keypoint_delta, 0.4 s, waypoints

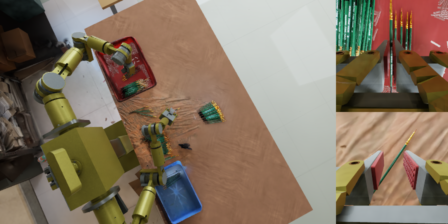R 36 1250 109, 25 90 37, 83 0 -56, 28. L -280 1212 371, -17 98 -12, -57 0 82, 4. Camera 1287, 0 100 8, 100 0 0

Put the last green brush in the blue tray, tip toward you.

R499505500497500503505500498 L501505500500499496495499504
